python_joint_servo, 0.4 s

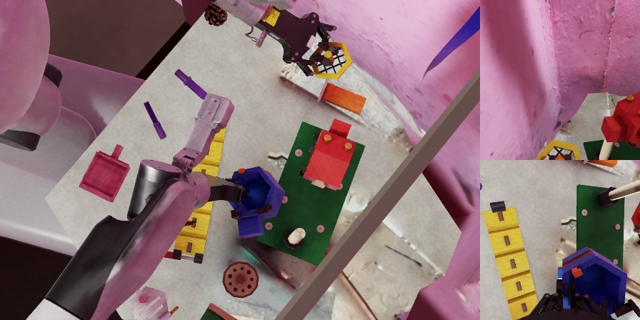R joints 84 42 -99 -115 52 59 8, 394 -38 117, 34 29 -89, 94 -9 33, 8. L joints -3 47 24 -123 -56 30 34, 484 208 173, 90 -14 -41, -16 -99 -2, 13. Camera 459 -202 1343, -5 17 -98, 96 29 0
right.servo_j([1.465, 0.729, -1.726, -2.014, 0.903, 1.025, 0.139])
right.gripper.move(0.008)
left.servo_j([-0.051, 0.817, 0.422, -2.148, -0.979, 0.526, 0.601])
left.gripper.move(0.013)

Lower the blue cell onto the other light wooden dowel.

right.servo_j([1.326, 0.918, -1.660, -2.240, 0.875, 1.014, -0.236])
right.gripper.move(0.000)
left.gripper.move(0.000)
